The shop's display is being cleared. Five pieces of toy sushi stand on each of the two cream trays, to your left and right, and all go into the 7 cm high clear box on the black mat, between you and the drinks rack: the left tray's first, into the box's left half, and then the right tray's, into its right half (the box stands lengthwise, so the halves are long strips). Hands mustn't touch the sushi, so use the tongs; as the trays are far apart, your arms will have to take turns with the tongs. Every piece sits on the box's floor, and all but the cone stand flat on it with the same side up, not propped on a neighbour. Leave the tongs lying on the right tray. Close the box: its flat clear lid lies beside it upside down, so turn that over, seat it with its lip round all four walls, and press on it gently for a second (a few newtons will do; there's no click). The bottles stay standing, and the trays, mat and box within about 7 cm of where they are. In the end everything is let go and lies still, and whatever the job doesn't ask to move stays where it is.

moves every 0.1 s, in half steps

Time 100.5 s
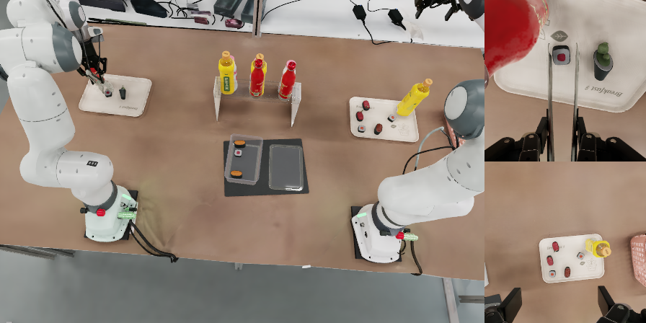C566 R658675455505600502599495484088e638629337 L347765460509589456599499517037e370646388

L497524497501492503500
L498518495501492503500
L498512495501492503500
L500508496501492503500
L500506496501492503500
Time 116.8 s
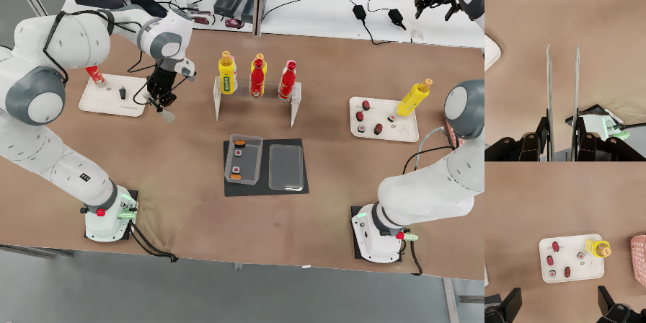C566 R658675455505600502599495484088e638629337 L420739411462585464573503432037e384627348

L431502532503460488500
L434502533502460490500
L437502537502458490500
L441502543504458491500
L444502551504458491500
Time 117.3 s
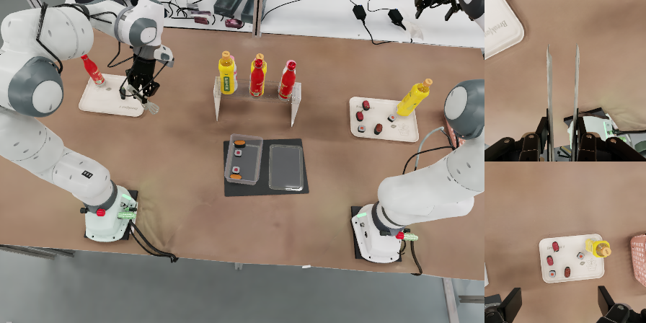C566 R658675455505600502599495484088e638629337 L404739420471586457586504450037e380627351

L448502557502458490500
L451506562501460492500
L451508566499460491500
L452510569499460493500
L453508571499458493500
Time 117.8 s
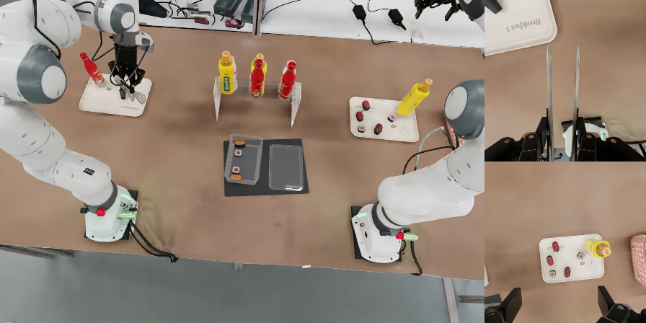C566 R658675455505600502599495484088e638629337 L392739430481587454595503468037e379628356

L451506571499458493500
L451502571499458493500
L471500549499470493500
L470498551497470492500
L469498554497468492500
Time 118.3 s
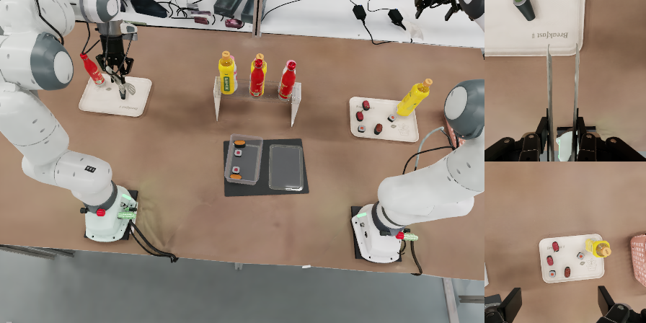C566 R658675455505600502599495484088e638629337 L380741442492587451599503489037e378632367

L459498563499464493500
L469498550499470493500
L467506553498470495500
L465512557498468495500
L467514560498468495500
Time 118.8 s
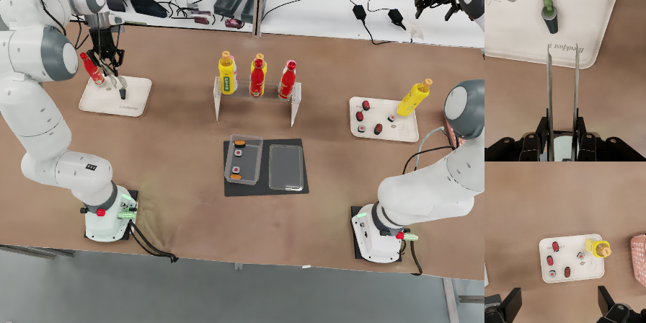C566 R658675455505600502599495484088e638629337 L371742452500587450600503506037e376637375

L468526556499472493500
L474532548499476493500
L481534540500478494500
L489530532500482494500
L497518527502486494500
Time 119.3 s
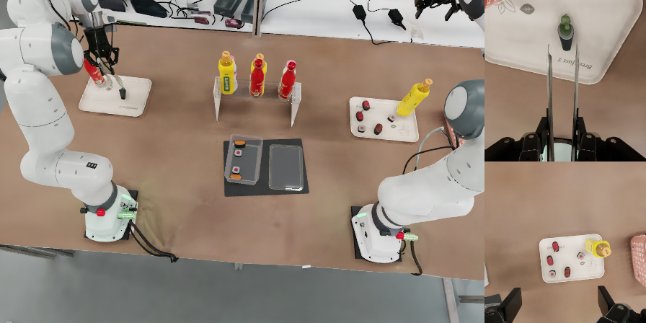C566 R658675455505600502599495484088e638629337 L364749458506586449599503517037e374642384

L502516522502488494500
L506514518504490495500
L506514516504490495500
L505514515505492493500
L505516515507492494500
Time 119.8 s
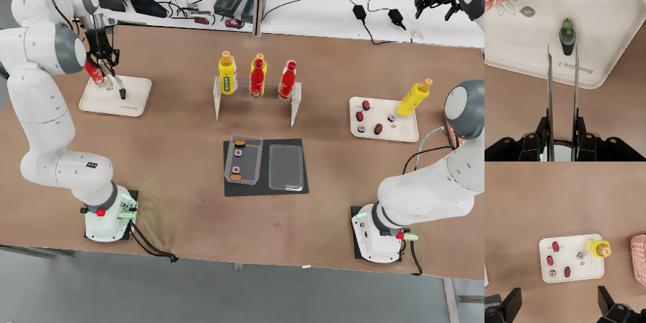C566 R658675455505600502599495484088e638629337 L364752459507585448598503519037e374645387

L504518517507492494500
L505516515507492494500
L505510513505492493500
L505506513505492493500
L505500513507492494500
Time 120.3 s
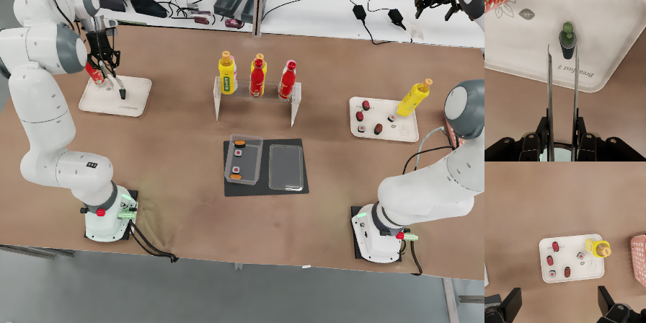C566 R658675455505600502599495484088e638629337 L364755460508585448598503519037e374645388

L505498513507494494500
L505498513507494494500
L506498511507494494500
L502496510504494495500
L502496505
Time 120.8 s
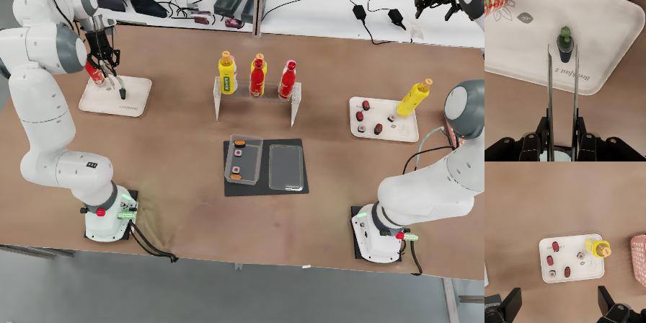C566 R658675455505600502599495484088e638629337 L364755461511586450597501522037e374646388

L502496501
hold
hold
hold
hold
hold
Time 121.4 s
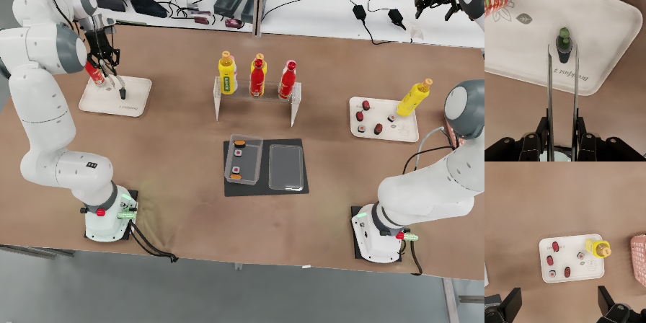C566 R658675455505600502599495484088e638629337 L364755462512586451597500523037e374646388

hold
hold
hold
L499514497502504501500
L497528497504508502500
L497540497504508502500
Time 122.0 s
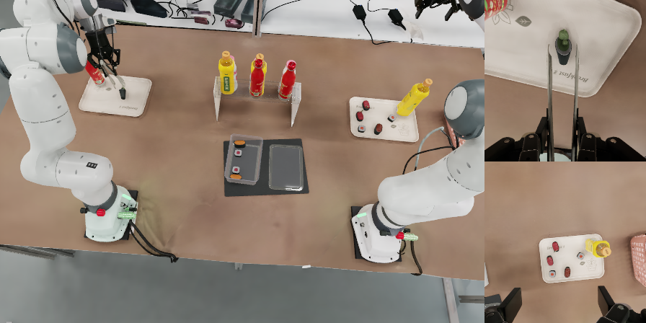C566 R658675455505600502599495484088e638629337 L364755462511587451598500522037e374645388

L496548494504508502500
L494548493501506503500
L493546495501506503500
L493542495
L494542498
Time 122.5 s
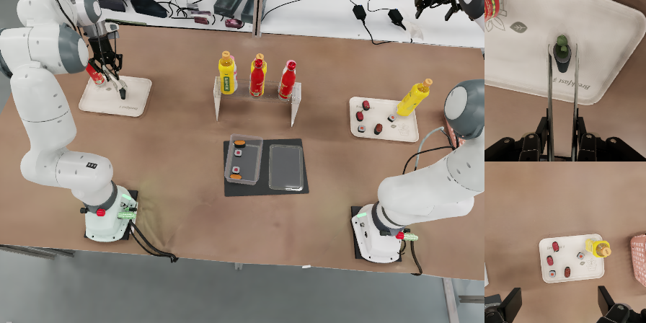C566 R658675455505600502599495484088e638629337 L365762462510588453598499520037e375646388

L494532498
L496524498
L497516497
L497512497
L497510497
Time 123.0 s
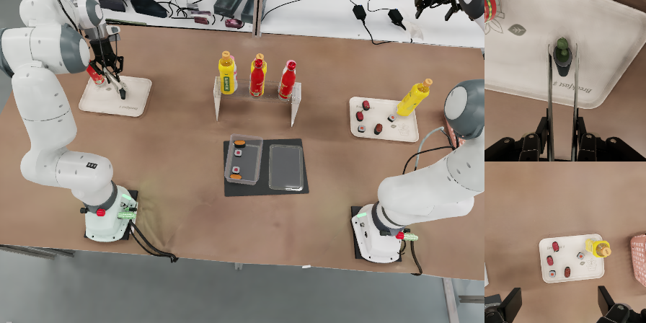C566 R658675455505600502599495484088e638629337 L364765461510588453598499519037e375647389

L496508498
L496504498499502502463
L496502498499502502463
L496500500499500502464
L496498500500500500472
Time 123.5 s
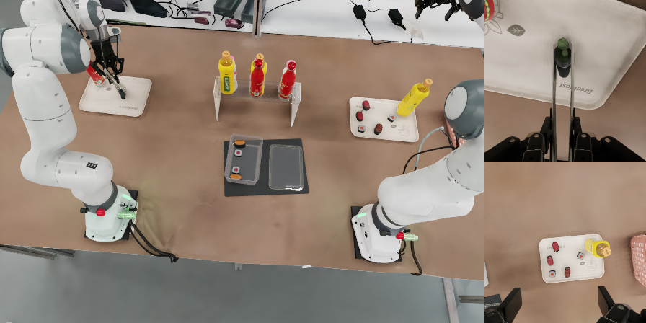C566 R658675455505600502599495484088e638629337 L364766461509588452598500518028e375647390

L497498501500500500472
L497498501500500500472
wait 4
L499476502
L499452502
L500420500
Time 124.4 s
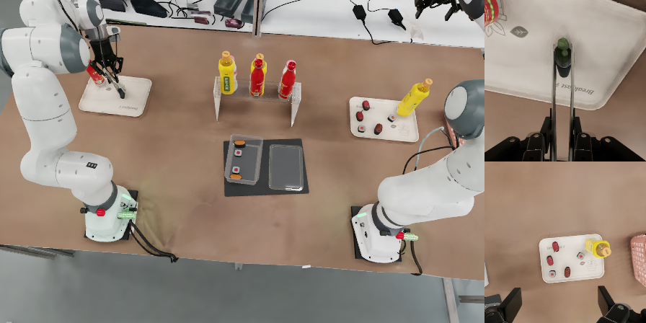C566 R658675455505600502599495484088e638629337 L364765462508588453598500518028e375647390

L504392495
L509372489
L511364483498500499490
L526368468498508499490
L540376451497514501490
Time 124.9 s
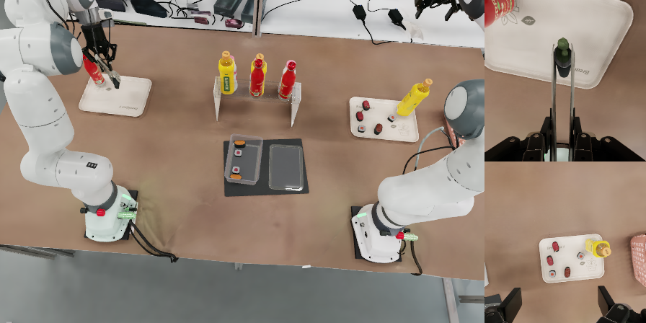C566 R658675455505600502599495484088e638629337 L364745461507588453599500515028e374641382

L557406435497522501490
L571432423497528501490
L569456416498528499490
L571476408498530499490
L568486403498532499490
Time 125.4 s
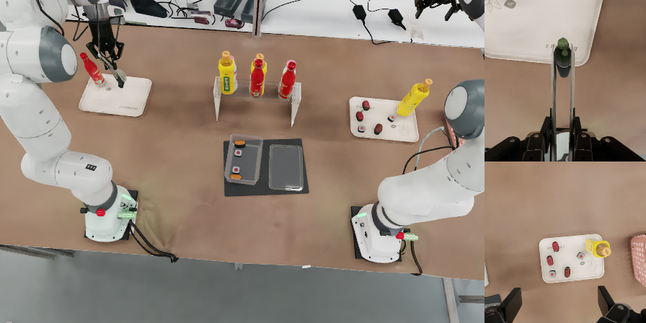C566 R658675455505600502599495484088e638629337 L374734453499588452600501501028e376635373

L566492404499534497490
L569494407501536498490
L568496409503536497490
L566496413503534497490
L566496413503534497490
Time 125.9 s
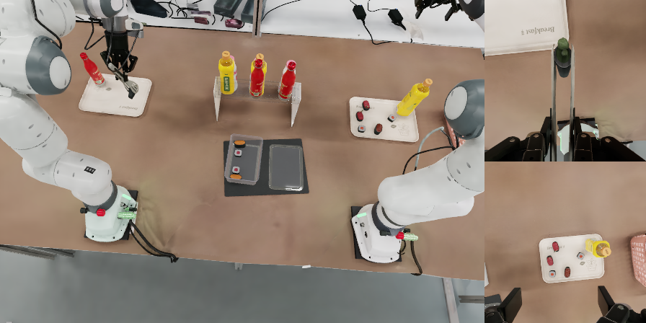C566 R658675455505600502599495484088e638629337 L387734439489587452598501479028e378630362

L568496414503536497490
L566496419503536497490
L568496420503536497490
L569496423503536497490
L567496426503536497490
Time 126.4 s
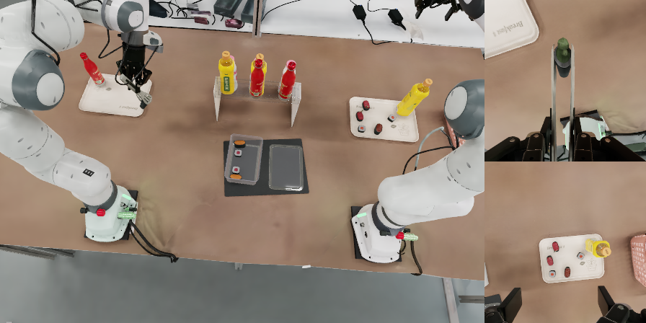C566 R658675455505600502599495484088e638629337 L402734425478587456590500456028e380627352

L569496429503538497490
L570496430503538497490
L569496433503536497490
L570496436503536497490
L571496439503536499490
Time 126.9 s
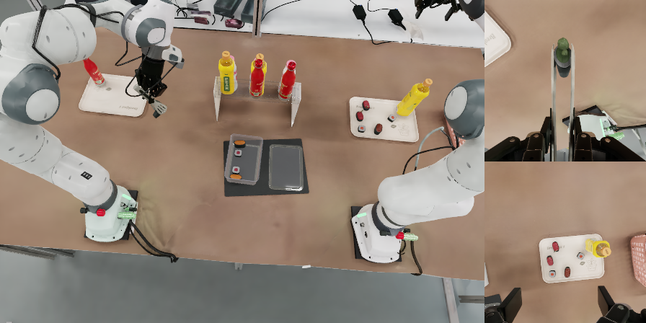C566 R658675455505600502599495484088e638629337 L416735415469587462578501437028e381626347

L568494441501536498490
L571494443501536498490
L573494444502538496490
L572496447502536496490
L575496449502536496490
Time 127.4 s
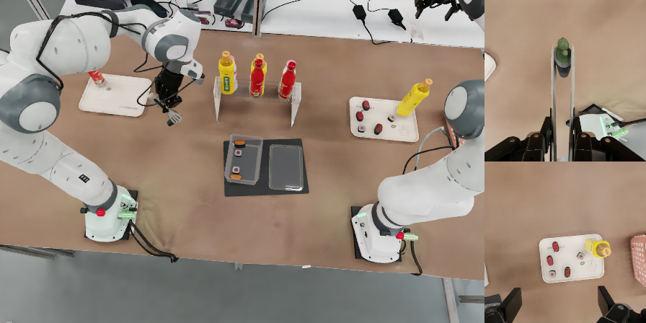C566 R658675455505600502599495484088e638629337 L431735405461587470561500421028e384626344

L578496452501536498490
L579496455501534498490
L584496459500534500490
L591498464498534499490
L595500470498534499490
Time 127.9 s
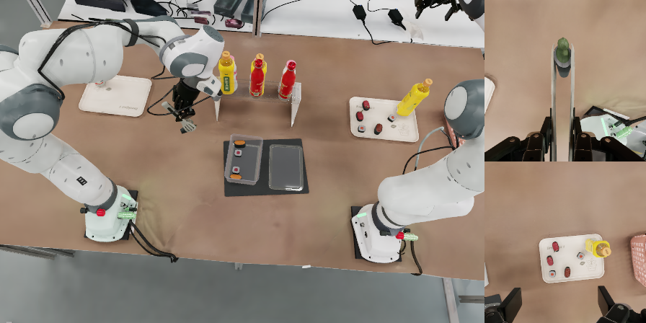C566 R658675455505600502599495484088e638629337 L445734396456588481543502410028e387627343

L598502472496534500490
L603504471496534500490
L603504471496532500490
L603502471495532502490
L603500471495532502490
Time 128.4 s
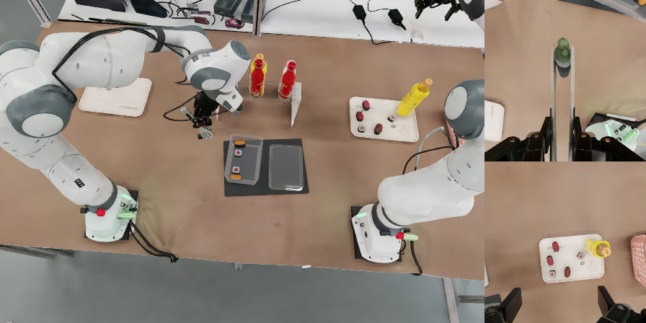C566 R658675455505600502599495484088e638629337 L462735390454589491523502403028e394629346

L602500469495532502490
L600500468496532505490
L599498465495530507490
L594498467495528507490
L588502471495526507490
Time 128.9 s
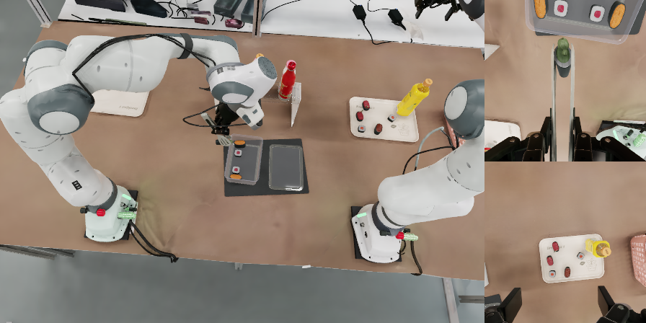C566 R658675455505600502599495484088e638629337 L479735385454589501503502400028e403632350

L575506475495522507490
L563508479495520507490
L553508483495516507490
L541504485495512507490
L531504487496508505490
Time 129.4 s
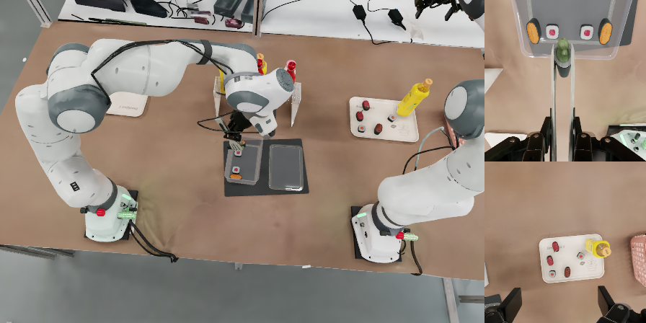C566 R658675455505600502599495484088e638629337 L490738382454589505492502400028e411637353

L524506490496506505490
L519508491498506506490
L517510490498506506490
L518510488498506506490
L518512488498506506490
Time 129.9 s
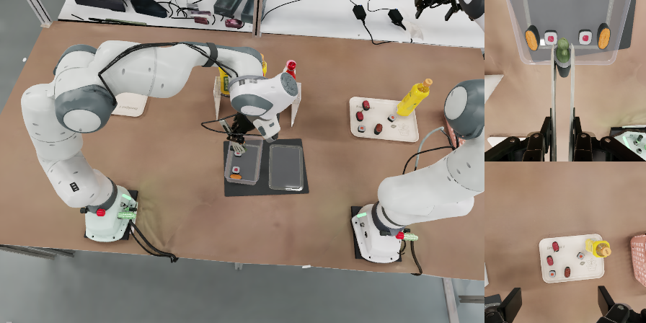C566 R658675455505600502599495484088e638629337 L492740381454588507489502401028e413638354

L515508489497504503490
L512504492
L509500493
L509498495
L509498495
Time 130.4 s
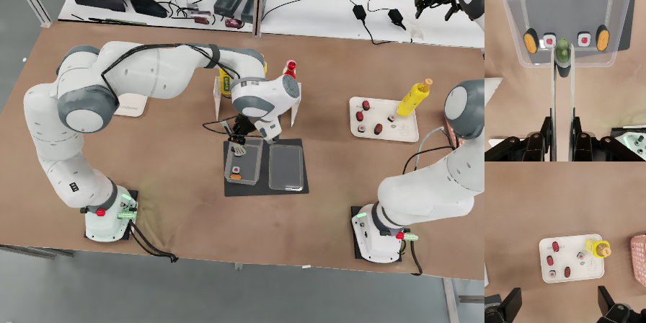C566 R658675455505600502599495484088e638629337 L493741381453588507488501401028e414639355

L507500494
L505500493
L500500496
hold
hold
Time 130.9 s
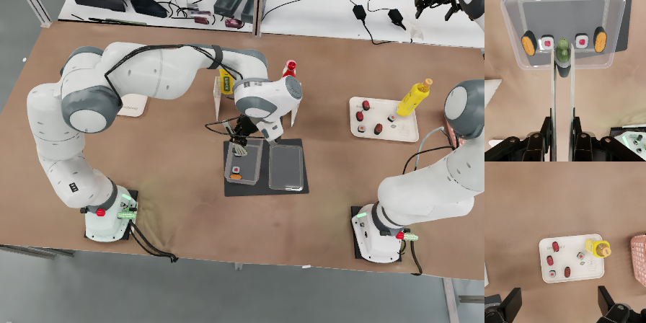C566 R658675455505600502599495484088e638629337 L494741380453588506487500401028e416640355

hold
hold
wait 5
L499518497
L499538497
L501560498
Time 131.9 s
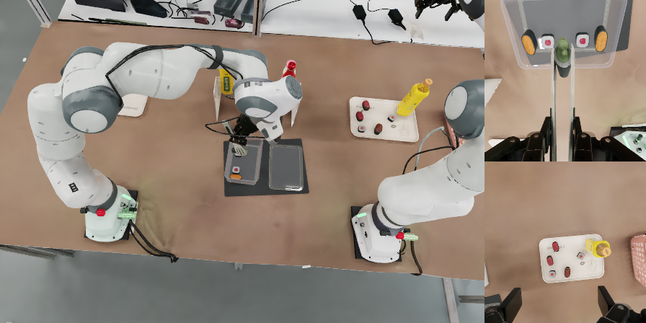C566 R658675455505600502599495484088e638629337 L494742380452588506487500401028e417641356

L503578497
L504584500
L504582502
L503572503
L500562504507500499490
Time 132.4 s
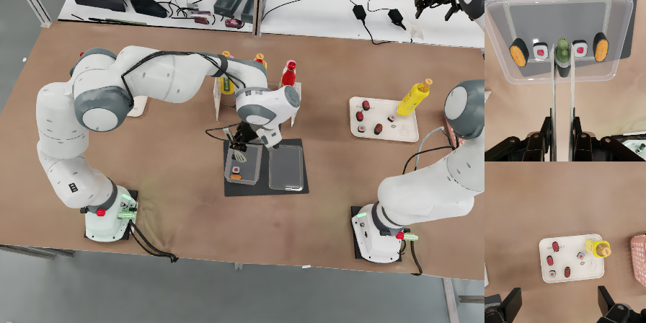C566 R658675455505600502599495484088e638629337 L494754379451587503487496401028e420644358

L500554504508500497490
L500550504508500497490
L500546504508498497490
L500544504510498498490
L502534505510498498490
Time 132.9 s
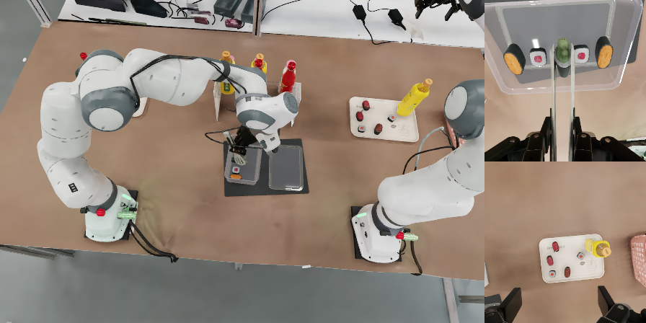C566 R658675455505600502599495484088e638629337 L494760379451587503486496401028e422646359

L502526505509498495490
L502518505509498495490
L501514507509498495490
L500512506508498497514
L500512506508498497506
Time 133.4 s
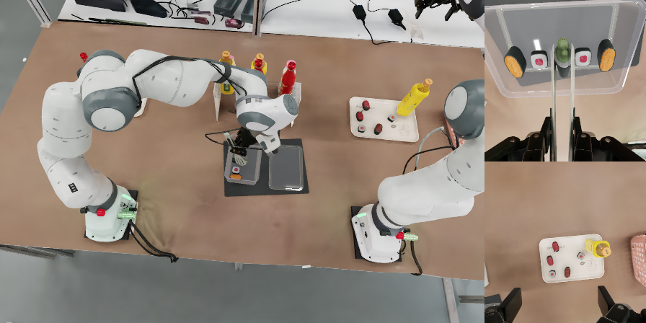C566 R658675455505600502599495484088e638629337 L495762380451587505486497401031e423646359

L498510504508498497506
L498506499
hold
L499496497
L498494499
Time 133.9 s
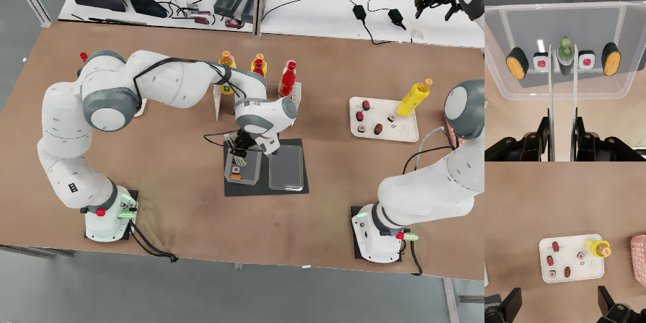C566 R658675455505600502599495484088e638629337 L495764380452587507487500401034e422646359

L498494499
L498494499
L497494501
L497494501
L497472501
L497452501
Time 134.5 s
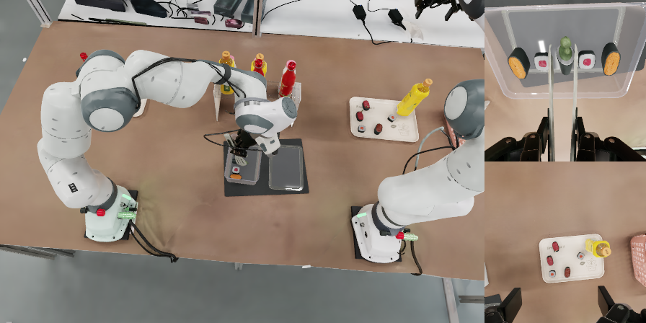C566 R658675455505600502599495484088e638629337 L495762380453588507487501401034e422645359

L496426500
L494404498
L495392496
L499386493493500501500
L515396485488498493500
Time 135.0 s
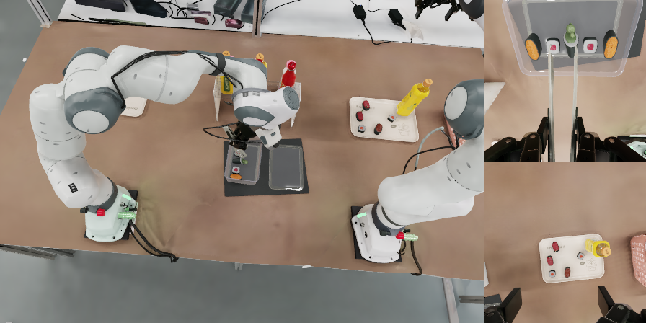C566 R658675455505600502599495484088e638629337 L495746381454588511487506401034e416640355

L531408478485498485500
L551442471485496474466
L565472464483494467466
L580506459483494458467
L583530457484494454482
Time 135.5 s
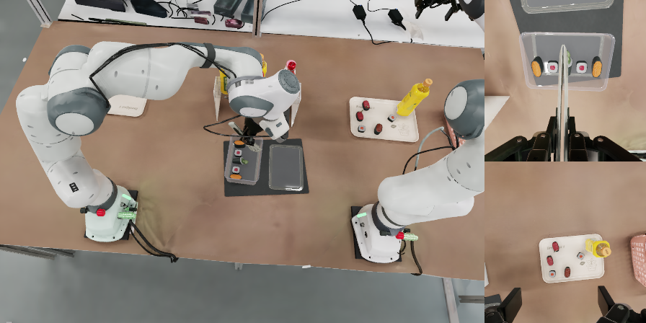C566 R658675455505600502599495484088e638629337 L506737377472596507491504401017e411636352

L558532465488494467483
L553534466490492468483
L558534464490490466490
L552526468491490470490
L556530465491490468490
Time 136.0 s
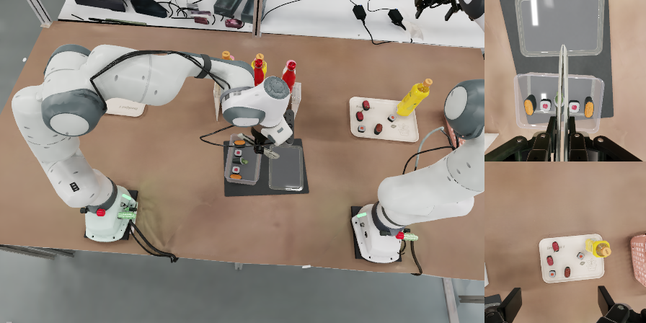C566 R658675455505600502599495484088e638629337 L518744371493600504494504400017e410635351

L563532463490490466490
L557528467491490468490
L560532464491490468490
L565536462492490466490
L564534461491490468490
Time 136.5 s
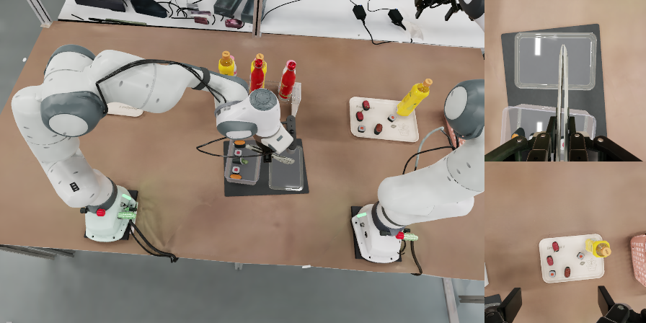C566 R658675455505600502599495484088e638629337 L529749366515599503498503400017e410635351

L568540457493490469490
L574548453494490467490
L576550453496492468490
L577556450496492468490
L576558447497492471490
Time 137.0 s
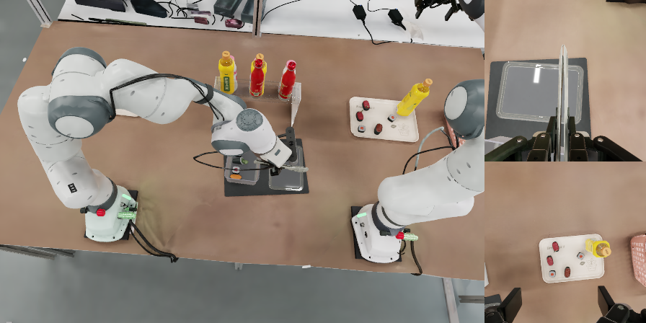C566 R658675455505600502599495484088e638629337 L538755357534594503503502400017e413637351

L573556450496492472490
L572556446498492473490
L571556443499492471490
L561550452499494476490
L559548453500494478490
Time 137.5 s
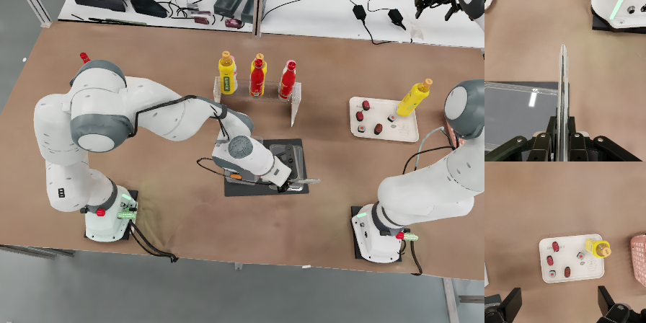C566 R658675455505600502599495484088e638629337 L548763344552585504507500400017e423643344

L560548455502494479490
L566550456505494478490
L570554451506494476490
L573562450507496477490
L573564459508496480490
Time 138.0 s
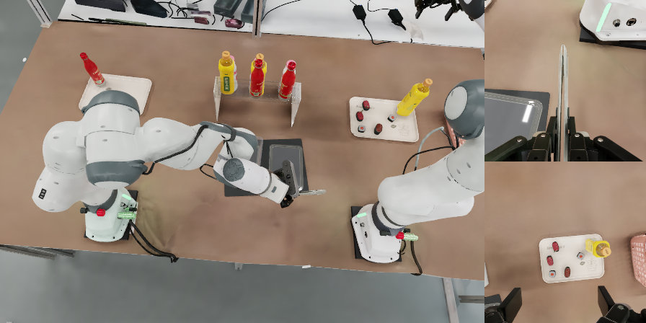C566 R658675455505600502599495484088e638629337 L553769334563578505511497401017e432650326

L571562471510498482490
L566554482509498484490
L560542490508498486490
L552534500507498488490
L544528503506498490490
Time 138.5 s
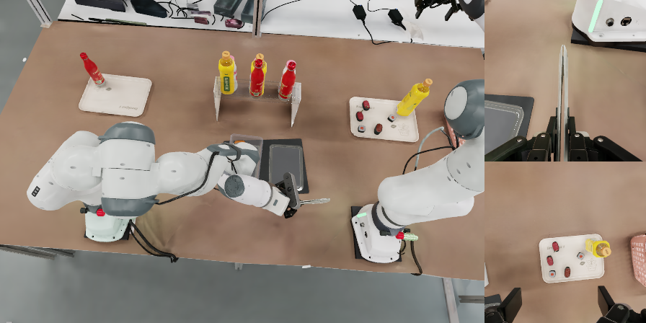C566 R658675455505600502599495484088e638629337 L558777328567574506512498401017e438660313

L540526503508498492490
L537526505508498492490
L535526504507498494490
L534528501507498494490
L533524503507500494490
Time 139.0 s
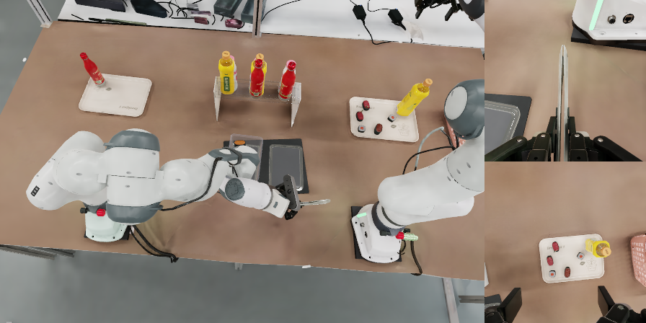C566 R658675455505600502599495484088e638629337 L559781328568573507512498401017e439663311

L533518503507500494490
L533512505507500494490
L532510507507498494490
L530508506507498494490
L528508505507498494490
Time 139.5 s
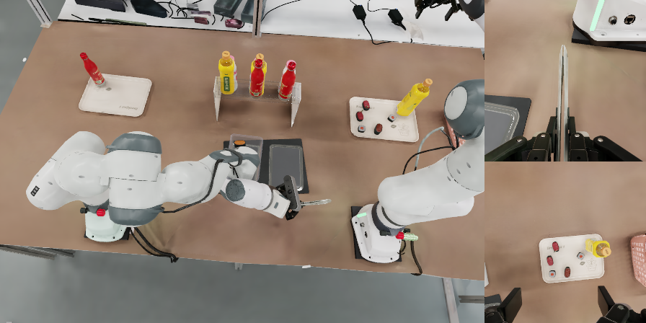C566 R658675455505600502599495484088e638629337 L561781328569572508513498401017e440665310

L525510502506500496490
L517512501
L510512502
L502506505
L498500506
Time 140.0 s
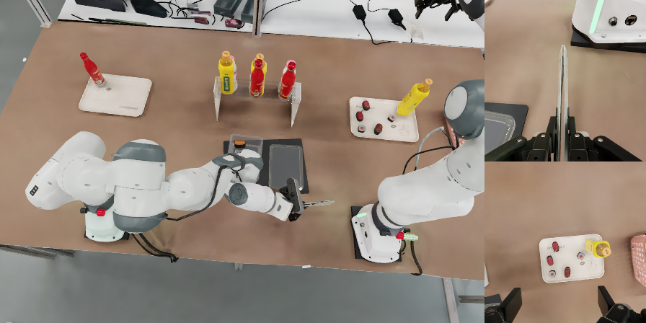C566 R658675455505600502599495484088e638629337 L564783328570570509512501401017e442669307

L496496505
L495494502
L496496500
L496496500
L494496500
L494496500
L494496500
L494496500
L494496500
L494514500
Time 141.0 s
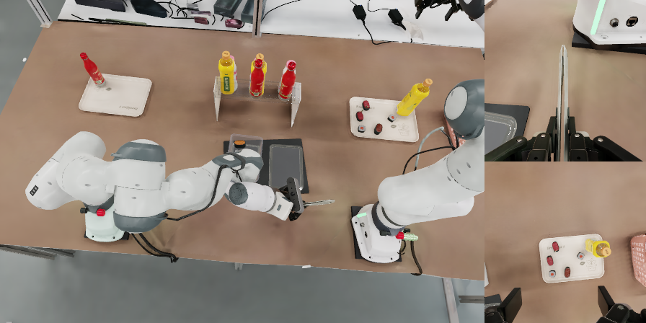C566 R658675455505600502599495484088e638629337 L564783328571570509513501401017e442670307

L494534500498500499490
L494550500
L496564500502502496490
L500568500
L502566501
